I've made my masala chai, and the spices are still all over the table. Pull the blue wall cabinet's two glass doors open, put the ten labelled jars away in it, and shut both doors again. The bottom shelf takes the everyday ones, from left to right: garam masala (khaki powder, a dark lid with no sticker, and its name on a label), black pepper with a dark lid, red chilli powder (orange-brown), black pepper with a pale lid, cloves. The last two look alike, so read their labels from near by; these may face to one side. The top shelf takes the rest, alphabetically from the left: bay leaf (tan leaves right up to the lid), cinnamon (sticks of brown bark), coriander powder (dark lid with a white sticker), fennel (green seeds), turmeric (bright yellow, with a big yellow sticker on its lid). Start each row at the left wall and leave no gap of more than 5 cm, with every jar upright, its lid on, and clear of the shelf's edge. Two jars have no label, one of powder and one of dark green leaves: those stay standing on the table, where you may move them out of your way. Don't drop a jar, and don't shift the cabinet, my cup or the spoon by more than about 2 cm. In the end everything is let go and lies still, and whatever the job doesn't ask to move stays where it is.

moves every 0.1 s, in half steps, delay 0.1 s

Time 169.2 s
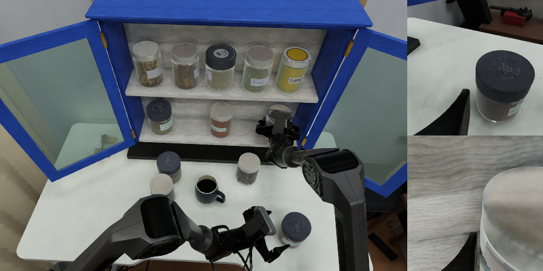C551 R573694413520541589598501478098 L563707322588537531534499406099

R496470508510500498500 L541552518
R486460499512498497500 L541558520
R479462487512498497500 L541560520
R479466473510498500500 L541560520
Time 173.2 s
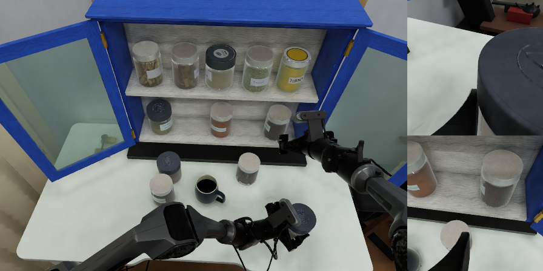C551 R574661373492565576599500510099 L580712330586541531533500406085

L508468496502500492490
L508474498502500494490
L504484500
L502494500
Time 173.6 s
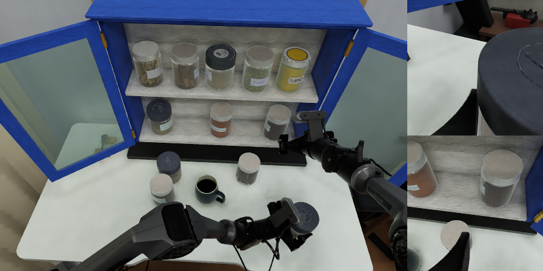C551 R574661373492565576599500510099 L581708329587538531533500406085

hold
hold
hold
L487494521500494498490
L474486541500486498490
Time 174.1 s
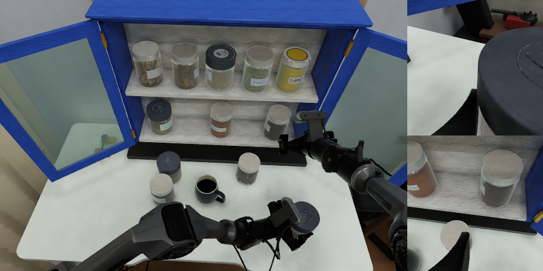C551 R574661373492565576599500510099 L581708329587538531534500406085

L463478564500478496490
L456472578500474494490
L452470584500470494490
L450470583498470494490
